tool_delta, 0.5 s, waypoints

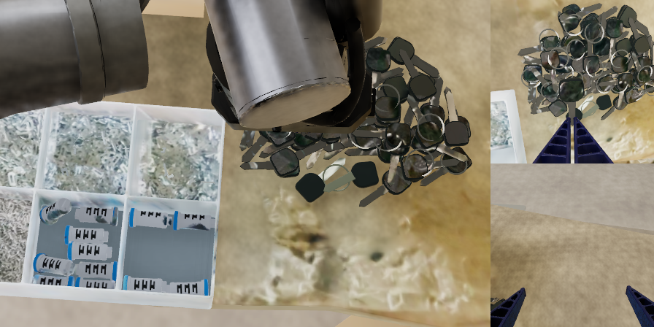R 345 708 373, -17 57 81, 98 -1 21, 103. L 97 779 255, 20 97 12, 98 -20 -7, 6. Camera 854, 6 96 27, 100 -6 0

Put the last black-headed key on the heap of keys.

L514506542498501499515
